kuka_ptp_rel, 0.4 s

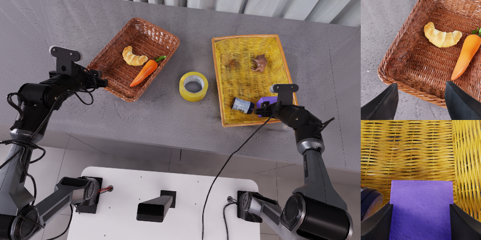R joints -14 83 -50 21 31 -38, 347 -339 58, 56 6 -82, 13 -99 2, 50. L joints -1 71 -65 -4 46 3, 343 270 191, 70 -5 -71, -8 -100 -1, 49. Camera 20 -30 771, 32 2 -95, 9 -100 1

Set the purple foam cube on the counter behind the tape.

R: PTP_REL {A1 0.13, A2 0.31, A3 -0.46, A4 -0.53, A5 0.39, A6 0.53}
R: GRIP(44.9)
L: GRIP(49.0)
